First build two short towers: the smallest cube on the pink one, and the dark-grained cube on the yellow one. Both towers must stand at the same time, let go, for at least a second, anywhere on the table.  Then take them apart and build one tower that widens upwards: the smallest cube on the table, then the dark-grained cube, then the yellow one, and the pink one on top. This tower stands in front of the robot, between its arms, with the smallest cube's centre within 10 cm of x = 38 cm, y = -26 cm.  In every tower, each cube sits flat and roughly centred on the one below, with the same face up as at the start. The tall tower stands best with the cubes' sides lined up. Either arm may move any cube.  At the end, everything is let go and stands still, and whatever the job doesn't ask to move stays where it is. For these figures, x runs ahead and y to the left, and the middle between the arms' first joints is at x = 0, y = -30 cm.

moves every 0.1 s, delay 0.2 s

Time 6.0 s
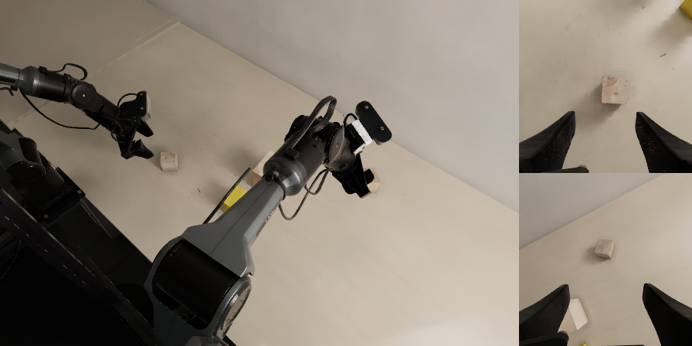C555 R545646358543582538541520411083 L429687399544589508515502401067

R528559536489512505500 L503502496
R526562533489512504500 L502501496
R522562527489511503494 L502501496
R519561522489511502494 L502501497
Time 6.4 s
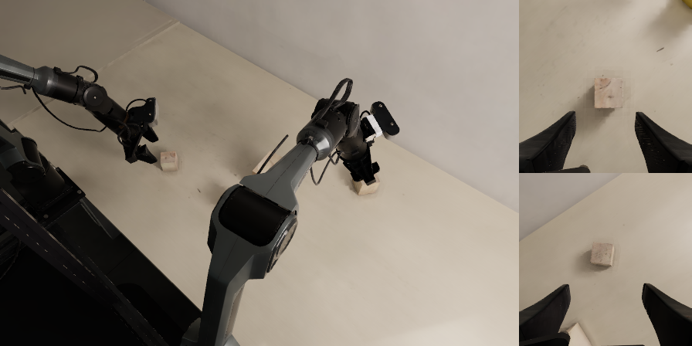C555 R555665372540589523528512405082 L430690398541591505510501401066

R513551514491509501500 L502501497
R509541509493507501500 L502501497
R505522504496504500500 L502501497
R504507502 L502501497
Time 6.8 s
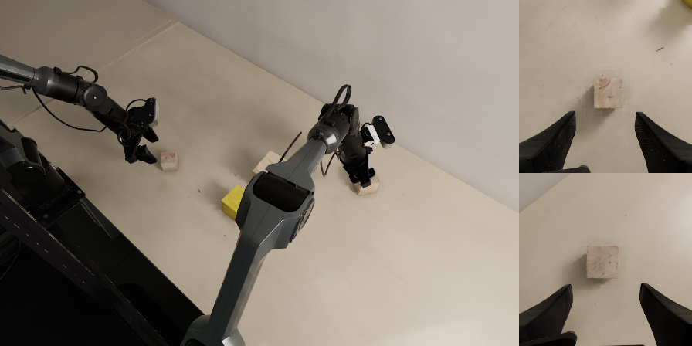C555 R561686379538592508518502402077 L430690397541591505510501400066

R502499500 L502501497
R502497500 L501500497
R501498499 L501500498
R501498499
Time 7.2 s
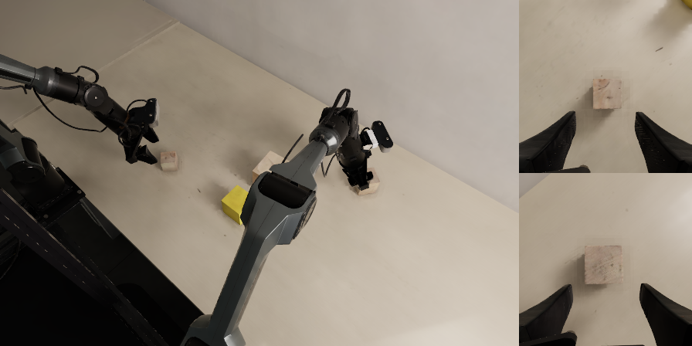C555 R562690380538592506515500401076 L431690397541591504509500400066

R501498499
R501498499
R501498499
R501498500
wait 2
